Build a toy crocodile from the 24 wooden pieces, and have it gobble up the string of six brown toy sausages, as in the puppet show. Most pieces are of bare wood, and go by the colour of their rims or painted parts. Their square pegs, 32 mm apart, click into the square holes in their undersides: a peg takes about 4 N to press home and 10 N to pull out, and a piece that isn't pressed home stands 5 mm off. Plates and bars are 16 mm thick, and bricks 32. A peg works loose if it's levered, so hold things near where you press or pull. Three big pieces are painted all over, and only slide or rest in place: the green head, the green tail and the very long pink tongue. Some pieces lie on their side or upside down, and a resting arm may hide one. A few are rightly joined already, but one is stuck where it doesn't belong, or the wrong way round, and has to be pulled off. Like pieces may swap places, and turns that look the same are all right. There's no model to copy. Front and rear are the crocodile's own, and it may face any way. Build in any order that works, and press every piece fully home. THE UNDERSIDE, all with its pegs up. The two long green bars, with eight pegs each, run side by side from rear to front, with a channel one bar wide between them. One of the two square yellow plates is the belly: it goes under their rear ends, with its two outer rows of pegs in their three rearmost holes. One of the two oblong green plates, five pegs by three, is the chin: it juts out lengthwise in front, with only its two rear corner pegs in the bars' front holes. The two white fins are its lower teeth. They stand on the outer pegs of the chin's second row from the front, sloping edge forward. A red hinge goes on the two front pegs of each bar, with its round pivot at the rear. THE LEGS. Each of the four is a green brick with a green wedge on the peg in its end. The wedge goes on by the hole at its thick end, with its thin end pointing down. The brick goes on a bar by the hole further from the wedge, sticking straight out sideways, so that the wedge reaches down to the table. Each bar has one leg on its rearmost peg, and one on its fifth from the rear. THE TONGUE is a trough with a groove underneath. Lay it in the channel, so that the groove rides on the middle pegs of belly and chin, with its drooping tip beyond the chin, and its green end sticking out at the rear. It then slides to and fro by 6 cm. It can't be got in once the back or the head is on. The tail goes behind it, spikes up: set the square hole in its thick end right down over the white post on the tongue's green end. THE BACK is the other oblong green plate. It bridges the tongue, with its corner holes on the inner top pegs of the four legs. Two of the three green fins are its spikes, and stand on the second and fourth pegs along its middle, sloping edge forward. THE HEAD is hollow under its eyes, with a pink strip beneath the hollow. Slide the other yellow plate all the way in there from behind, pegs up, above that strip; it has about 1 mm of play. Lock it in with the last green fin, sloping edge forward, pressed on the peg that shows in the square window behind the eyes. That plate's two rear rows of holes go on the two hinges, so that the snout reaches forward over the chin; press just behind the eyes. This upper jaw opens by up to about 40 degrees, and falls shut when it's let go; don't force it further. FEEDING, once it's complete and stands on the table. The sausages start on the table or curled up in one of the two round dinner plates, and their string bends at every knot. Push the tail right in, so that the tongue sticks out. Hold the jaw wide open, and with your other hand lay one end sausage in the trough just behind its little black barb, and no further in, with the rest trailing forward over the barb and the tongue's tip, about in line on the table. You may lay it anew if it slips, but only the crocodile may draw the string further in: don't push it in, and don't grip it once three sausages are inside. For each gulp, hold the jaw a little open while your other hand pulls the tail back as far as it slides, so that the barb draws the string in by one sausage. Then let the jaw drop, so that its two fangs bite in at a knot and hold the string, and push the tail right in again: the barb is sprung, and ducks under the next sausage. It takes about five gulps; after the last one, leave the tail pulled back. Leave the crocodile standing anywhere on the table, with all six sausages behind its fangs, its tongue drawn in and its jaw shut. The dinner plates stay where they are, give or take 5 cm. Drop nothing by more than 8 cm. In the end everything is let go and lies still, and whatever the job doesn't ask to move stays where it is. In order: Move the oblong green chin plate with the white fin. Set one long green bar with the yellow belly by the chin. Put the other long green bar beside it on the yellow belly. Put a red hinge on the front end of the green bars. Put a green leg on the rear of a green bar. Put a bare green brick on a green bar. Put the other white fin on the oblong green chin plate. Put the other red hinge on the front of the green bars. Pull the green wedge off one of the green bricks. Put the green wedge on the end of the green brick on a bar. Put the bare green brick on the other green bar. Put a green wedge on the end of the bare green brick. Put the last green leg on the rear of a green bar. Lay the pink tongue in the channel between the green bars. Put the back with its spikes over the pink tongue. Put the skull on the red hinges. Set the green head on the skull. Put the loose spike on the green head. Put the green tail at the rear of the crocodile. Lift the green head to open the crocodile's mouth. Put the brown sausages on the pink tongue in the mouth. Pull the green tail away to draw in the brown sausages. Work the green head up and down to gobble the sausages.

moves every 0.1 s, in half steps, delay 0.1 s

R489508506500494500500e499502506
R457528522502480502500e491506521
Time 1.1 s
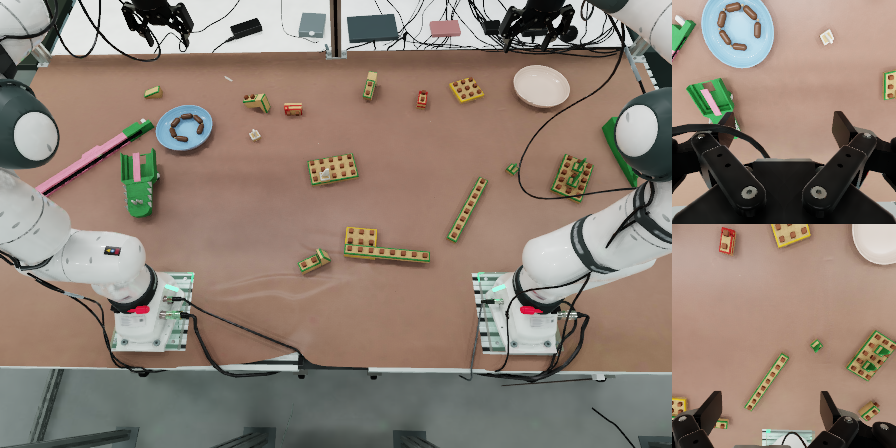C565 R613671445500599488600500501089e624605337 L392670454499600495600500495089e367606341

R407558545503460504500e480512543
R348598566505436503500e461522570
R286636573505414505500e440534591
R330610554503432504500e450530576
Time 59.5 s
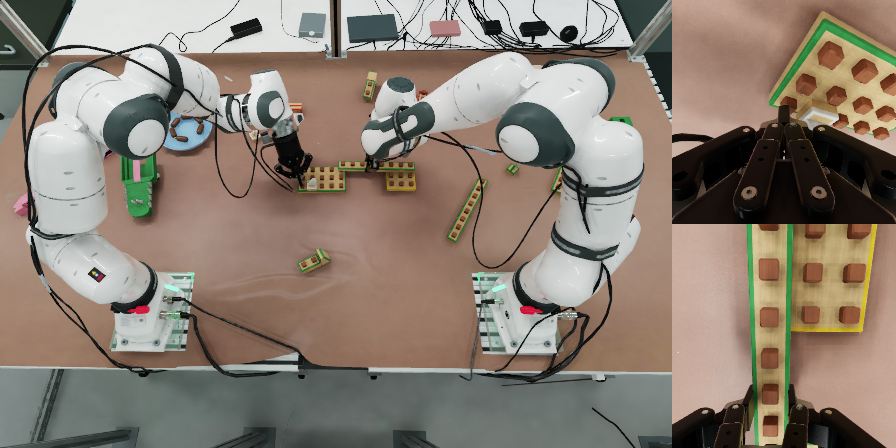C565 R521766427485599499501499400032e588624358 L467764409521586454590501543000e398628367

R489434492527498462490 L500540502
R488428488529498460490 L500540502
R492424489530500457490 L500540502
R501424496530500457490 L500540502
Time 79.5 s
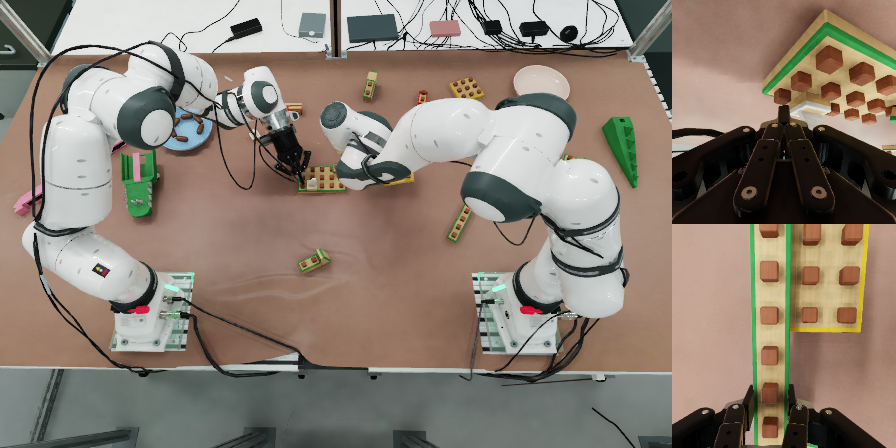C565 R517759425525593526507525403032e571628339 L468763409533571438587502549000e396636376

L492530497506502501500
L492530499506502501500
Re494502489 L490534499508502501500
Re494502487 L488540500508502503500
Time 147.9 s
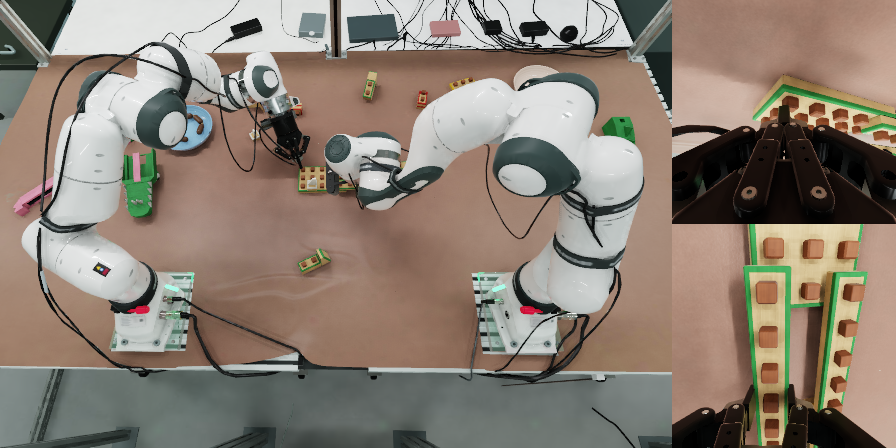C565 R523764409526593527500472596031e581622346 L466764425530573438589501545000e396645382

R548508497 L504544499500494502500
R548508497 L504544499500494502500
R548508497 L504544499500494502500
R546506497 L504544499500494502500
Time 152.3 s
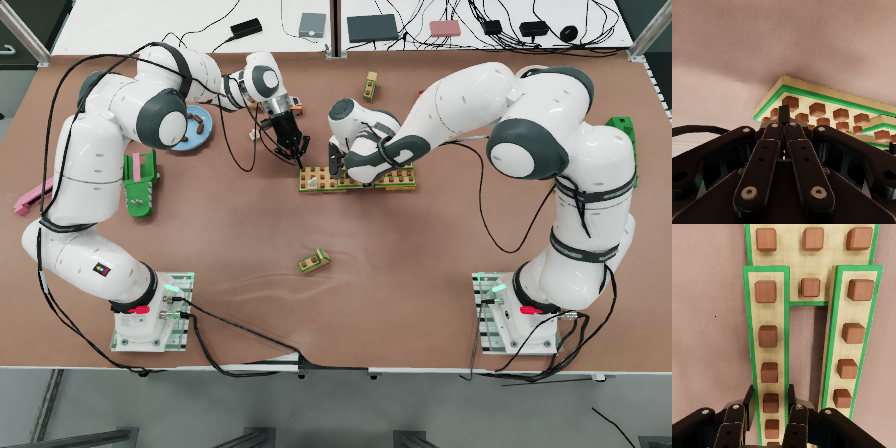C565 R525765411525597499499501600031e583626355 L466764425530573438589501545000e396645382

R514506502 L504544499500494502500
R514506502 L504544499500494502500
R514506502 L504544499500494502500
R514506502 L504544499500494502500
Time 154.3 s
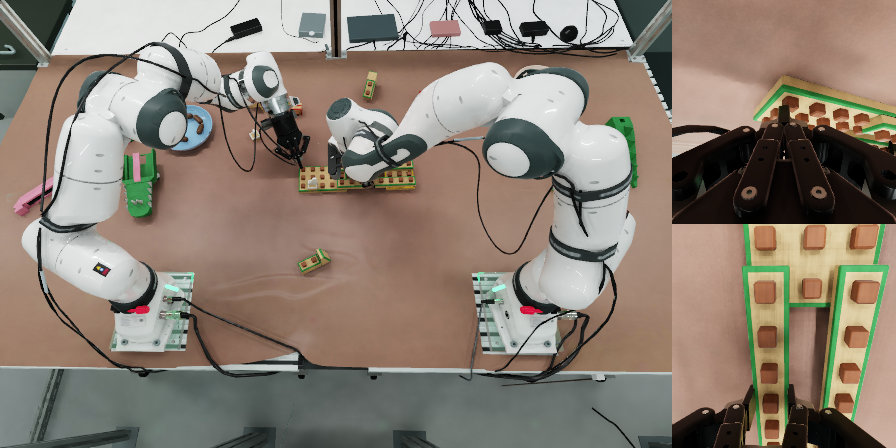C565 R525767411527596498499502600031e582627356 L466764425530573438589501545000e396645382

R508564487496500501490 L504544499500494502500
R500500500500500500490 L504544499500494502500
L504544499500494502500
R500498500 L504544499500494502500
L504544499500494502500
R500498500500500500514 L504544499500494502500
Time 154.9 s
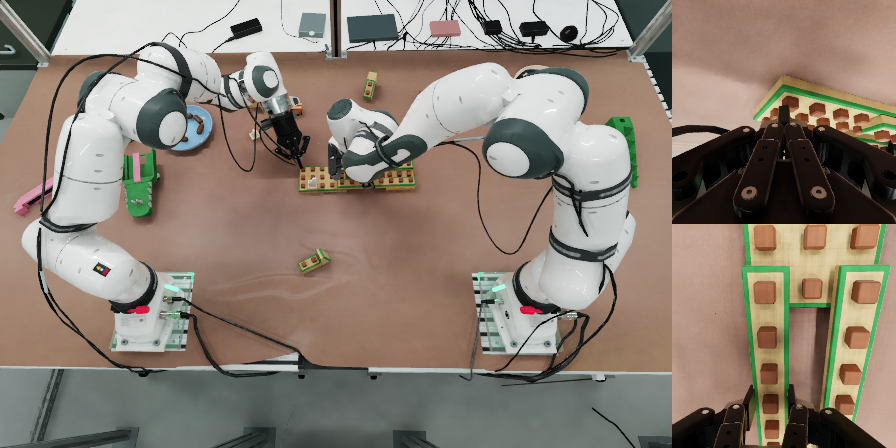C565 R525767411526596498499502600031e582627357 L466764425530573438589501545000e396645382

R500498500500500500512 L504544499500494502500
R500498500500500500512 L504544499500494502500
R500498500500500500507 L504544499500494502500
R502496500 L504544499500494502500
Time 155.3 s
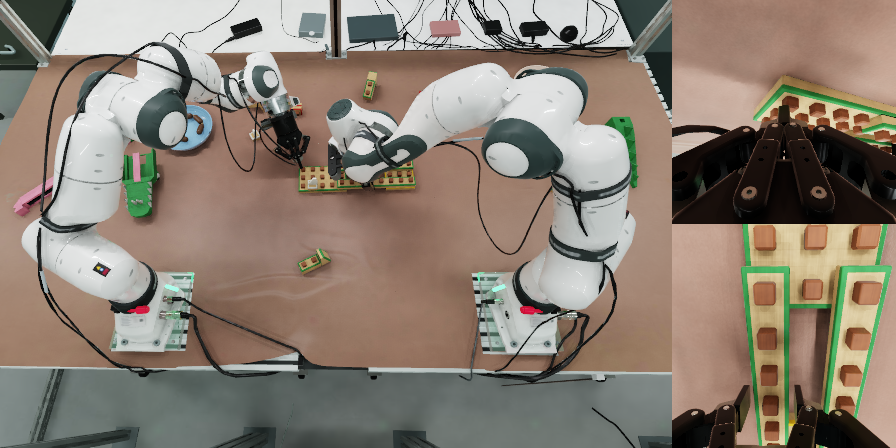C565 R524767411527596498499502600044e582627357 L466764425530573438589501545000e396645382

R502494500 L504544499500494502500
R502494500 L504544499500494502500
R502494500 L504544499500494502500
R504494499 L504544499500494502500
R504494497 L504544499500494502500
R504494497 L504544499500494502500
R500470498 L504544499500494502500
R496446499 L504544499500494502500
R514416498500498514540 L504544499500494502500
R534392497500496528540 L504544499500494502500
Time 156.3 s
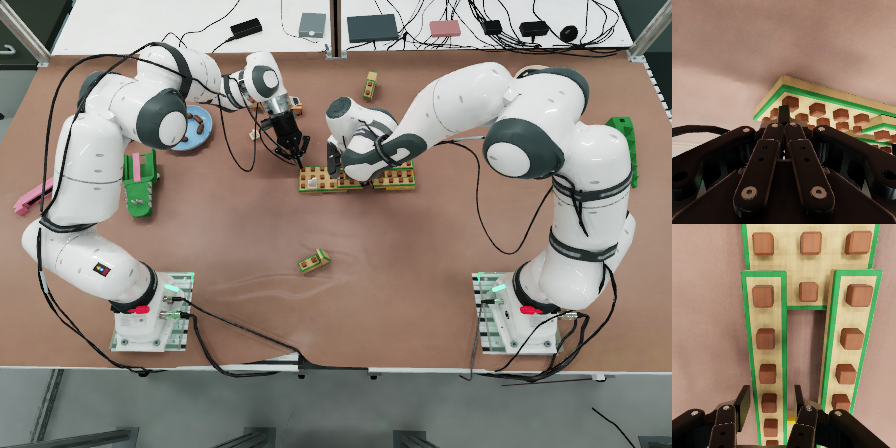C565 R523763412525597499500501600045e585624355 L466764425530573438589501545000e396645382

R562380495502494540540 L504544499500494502500
R586376494503492550530 L504544499500494502500
R579412489503494538518 L504544499500494502500
R562448483503494522506 L504544499500494502500
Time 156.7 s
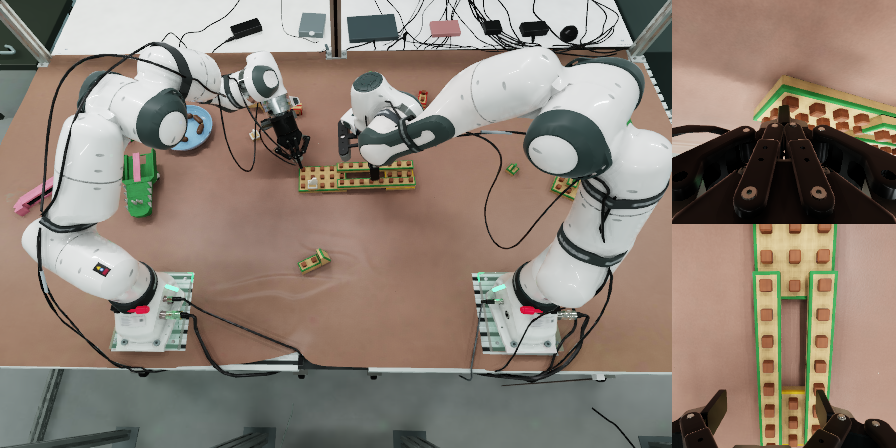C565 R529746414504600498499502600088e596615348 L466764425530573438589501545000e396645382

R533482479503496510500 L504544499500494502500
R507502481501494504500 L504544499500494502500
R496510488501494504500 L504544499500494502500
R497508496 L504544499500494502500
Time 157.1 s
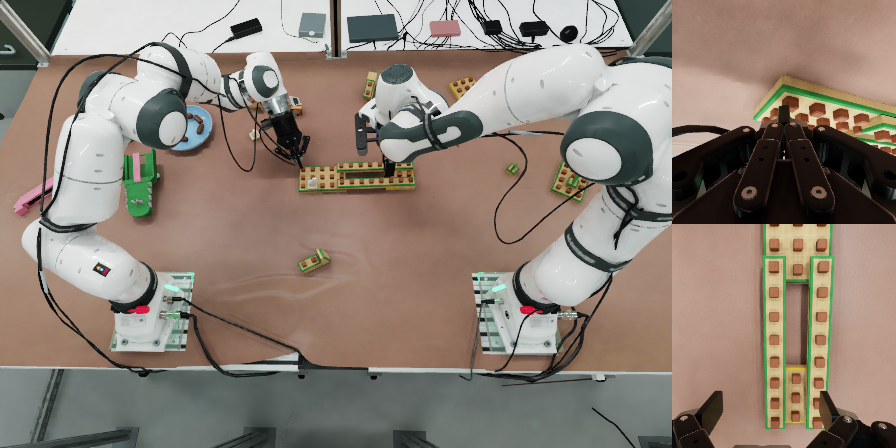C565 R533743412501600499498501600088e603610343 L466764425530573438589501545000e396645382

R500506500 L504544499500494502500
R503502504 L504544499500494502500
R503500504 L504544499500494502500
L504544499500494502500
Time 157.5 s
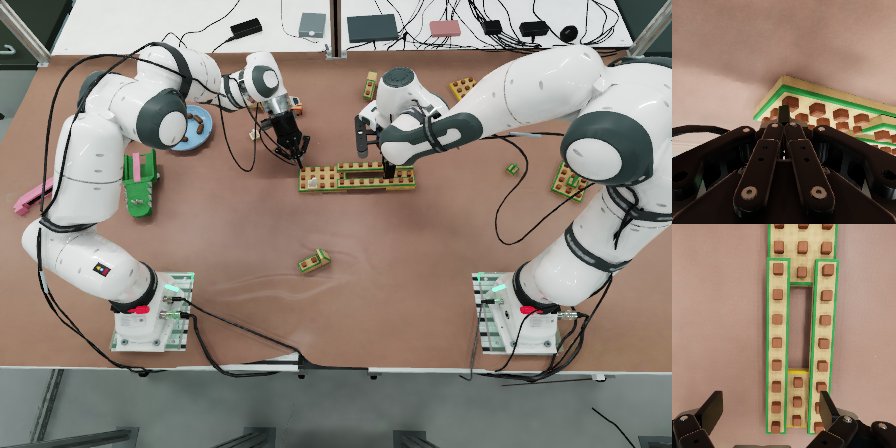C565 R533744412500600500497500600088e603610343 L466764425530573438589501545000e396645382

L504544499500494502500
L504544499500494502500
L504544499500494502500
R499498506500504500500e498502502 L504544499500494502500
R497498525500514500500e494506513 L504544499500494502500
R498498555500528500500e488514528 L504544499500494502500
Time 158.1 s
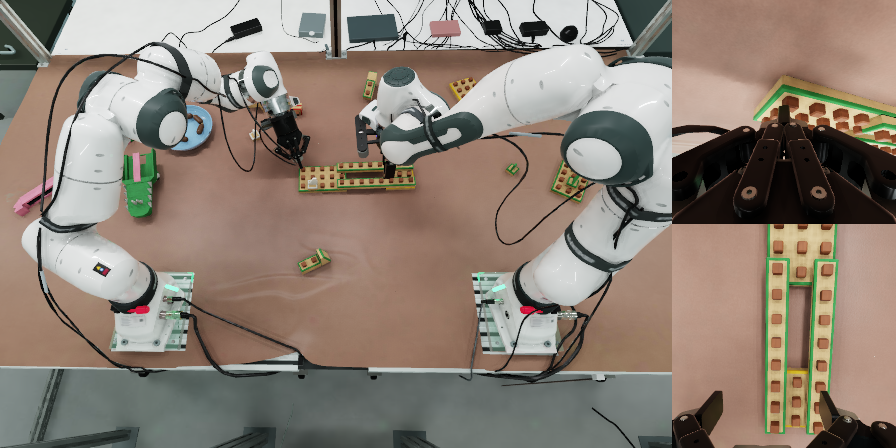C565 R533744412499600500497500600088e604610344 L466764425530573438589501545000e396645382

R497498593500548500500e479526549 L504544499500494502500
R498504630498564498500e470540571 L504544499500494502500
R504512657496580499500e463554594 L504544499500494502500
R516522682493590497500e459570611 L504544499500494502500
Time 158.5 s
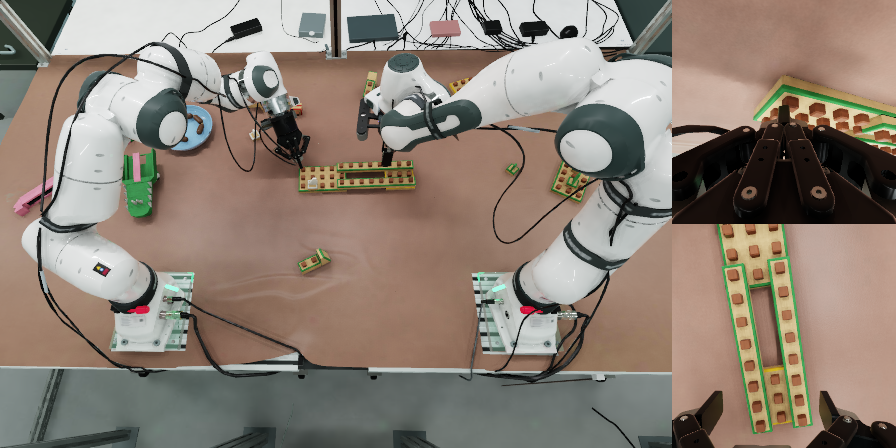C565 R534742426497600501523499597088e603613350 L466764425530573438589501545000e396645382

R528530698493600497500e463582620 L504544499500494502500
R544534708493606497500e467596626 L504544499500494502500
R558540710493610495500e476606629 L504544499500494502500
R574542706493612495500e484614626 L504544499500494502500
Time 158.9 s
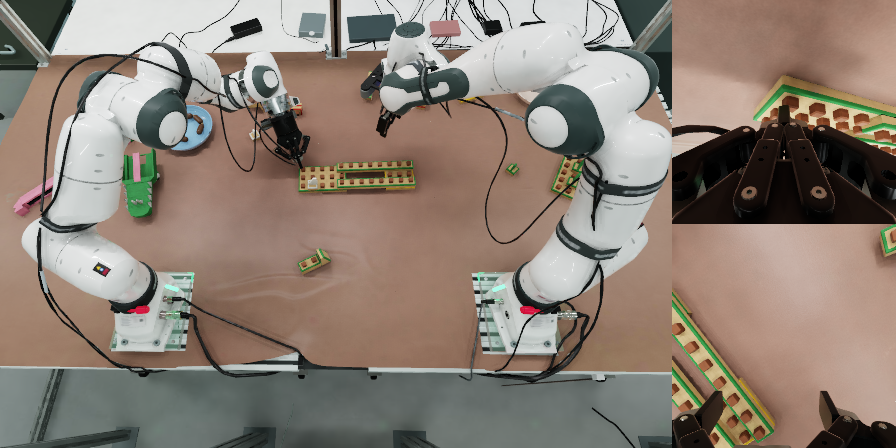C565 R542744455496600501568501573088e601622364 L466764425530573438589501545000e396645382

R586546696493610495500e493620618 L504544499500494502500
R594548681493608495500e499622609 L504544499500494502500
R600548662495602495500e506622598 L504544499500494502500
R599546641495594495500e510618585 L504544499500494502500
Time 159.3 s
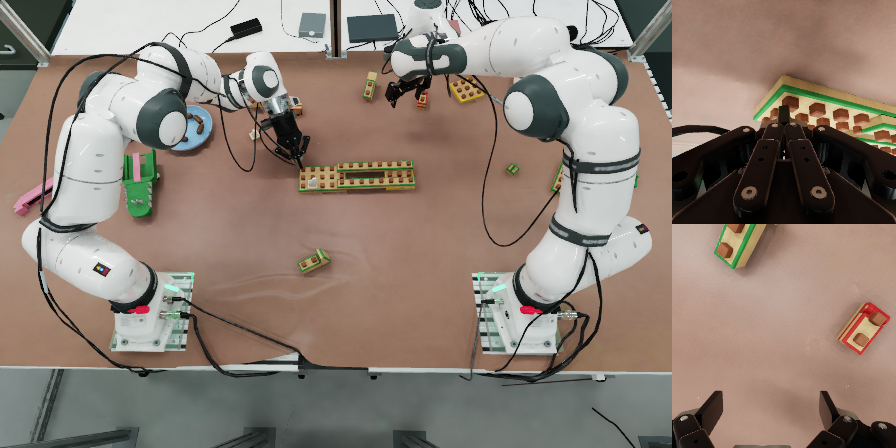C565 R558749482497600501596503526088e602636379 L466764425530573438589501545000e396645382

R592542618495582495500e510610573 L504544499500494502500
R578536594497570494500e508598559 L504544499500494502500
R559530572497556492500e504584546 L504544499500494502500
R535522548497540492500e498564531 L504544499500494502500
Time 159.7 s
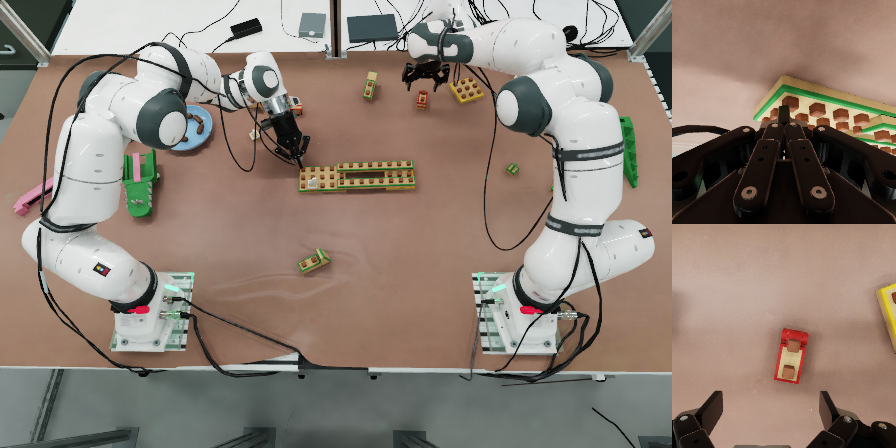C565 R573754498497600501599503489088e606647388 L466764425530573438589501545000e396645382

R514514526497524492500e493546519 L504544499500494502500
R502508512497514492500 L504544499500494502500
R497506505497508492500 L504544499500494502500
R498504500497506492500 L504544499500494502500
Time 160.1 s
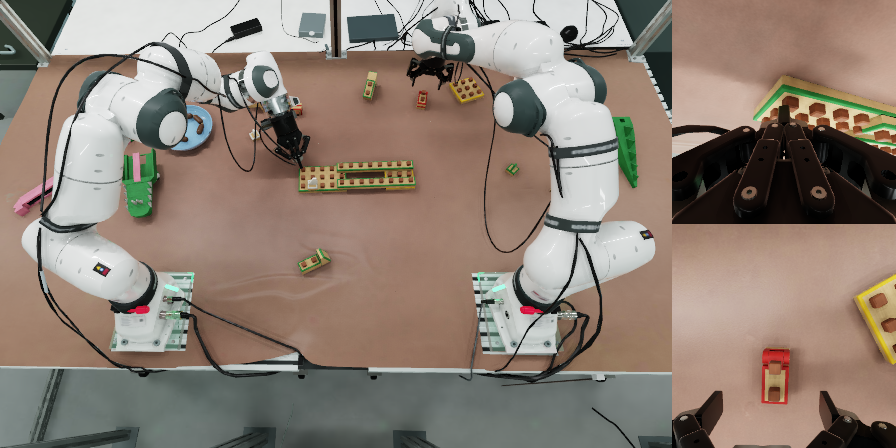C565 R575756501497600501598503481088e607652391 L466764425530573438589501545000e396645382

R498506500497506492500 L504544499500494502500
R498508498497506492500 L504544499500494502500
R498508500499504494500 L504544499500494502500
R500508502499502494500 L504544499500494502500
